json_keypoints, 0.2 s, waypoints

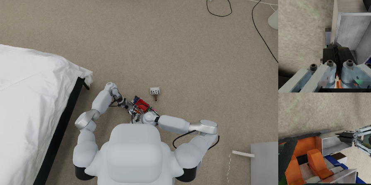R 322 45 156, 25 44 -86, 59 64 50, 100. L 412 93 40, -31 -39 -87, 78 -63 0, 3. Camera 43 -14 1495, 34 0 -94, 1 -100 0
{"right": {"points": [292.2, -8.1, 259.0, 286.7, 6.7, 125.7, 357.2, 83.5, 185.4]}, "left": {"points": [449.9, 139.5, 144.6, 421.2, 85.8, 40.5, 403.4, 100.3, 40.5]}}

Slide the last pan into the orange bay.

{"right": {"points": [292.2, -8.1, 258.9, 286.3, 6.4, 125.5, 357.3, 83.7, 185.5]}, "left": {"points": [444.4, 134.8, 144.7, 414.7, 82.1, 40.6, 399.2, 94.7, 40.6]}}
